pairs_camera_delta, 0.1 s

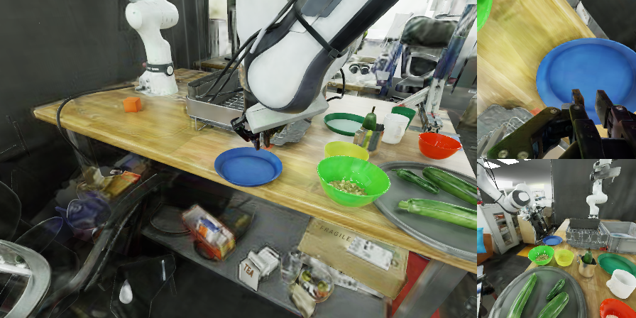R 54 -38 592, 5 62 78, -95 28 -16, 20. Camera 407, 2 -84 -54

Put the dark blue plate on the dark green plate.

position x=-60 y=+23 z=+5 rotation rx=-0.4 ry=-3.9 rz=-26.4 grip=+1
